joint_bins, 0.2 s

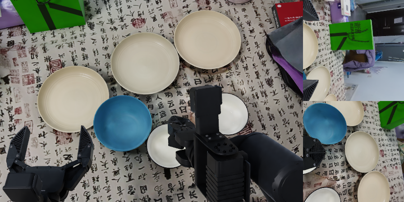R joints 2 -9 25 -137 -86 60 -90, 348 -24 171, 60 15 -79, 3 -99 -16, 0. L joints 45 15 6 -148 13 22 0, 376 225 226, 96 -15 -25, -15 -99 -1, 108. Camera 157 66 872, 33 -6 -94, -16 -99 0

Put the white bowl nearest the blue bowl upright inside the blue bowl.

132 117 123 127 127 129 144 50 128 128 128 128 128 128 128 255
